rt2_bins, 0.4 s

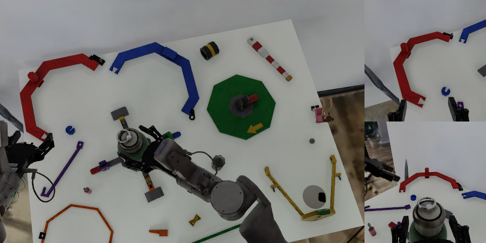R 395 95 129, 69 68 -26, 70 -71 0, 70. L 467 330 105, 77 -23 -59, -28 -96 -1, 70. Camera 156 33 960, 31 -6 -95, -21 -98 0

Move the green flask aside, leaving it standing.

0 133 132 125 129 128 128 28 128 128 128 128 128 128 0
